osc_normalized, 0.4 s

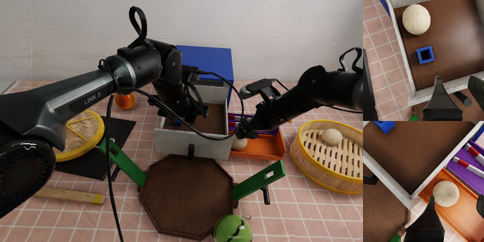R 432 -154 102, 36 34 -87, 57 -81 -8, 62. L 429 21 139, 33 -20 -92, -40 -91 6, 43. Camera 15 33 510, 74 -1 -67, -1 -100 1

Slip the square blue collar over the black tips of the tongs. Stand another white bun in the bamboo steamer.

[0.000, -0.002, 0.000, 0.000, 0.000, 0.000, -0.27, 0.109, 0.039, -0.018, 0.030, -0.035, 0.174, 0.16]
